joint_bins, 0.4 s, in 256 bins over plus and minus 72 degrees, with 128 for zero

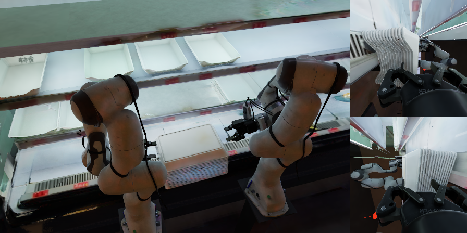R joints -15 -9 -14 -169 58 97 106, 246 -192 192, 2 97 -25, 3 -25 -97, 86. L joints -6 5 35 -164 -61 86 -100, 244 181 191, -1 -100 -9, -1 -9 100, 88. Camera -560 295 1135, 72 -19 -67, -26 -97 0

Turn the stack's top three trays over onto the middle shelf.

128 128 128 128 129 128 128 250 128 128 128 128 128 128 128 253
